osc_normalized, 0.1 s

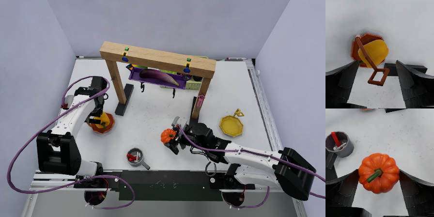R 173 -24 101, 42 82 -38, 89 -46 -1, 81. L 287 335 119, 22 50 -84, 97 -2 25, 80. Camera -172 21 944, 51 -1 -86, 0 -100 1

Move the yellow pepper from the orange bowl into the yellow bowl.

[0.000, 0.000, 0.000, 0.000, 0.000, 0.000, 0.13, 0.001, -0.018, -0.011, 0.069, -0.015, -0.084, -0.74]
